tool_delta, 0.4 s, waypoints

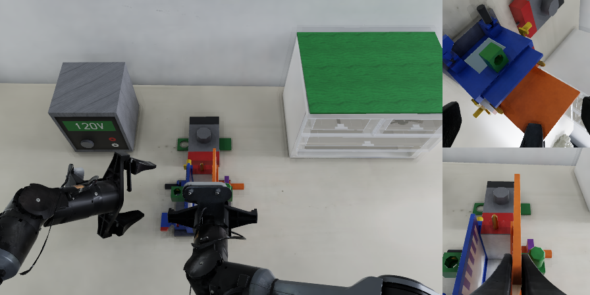R -14 672 285, 1 55 84, 100 0 -1, 6. L -156 649 283, 57 68 45, 27 -68 69, 99. Camera 865, 0 86 51, 100 0 0

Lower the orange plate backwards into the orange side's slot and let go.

R489501508500499501494 L501500500501500500499
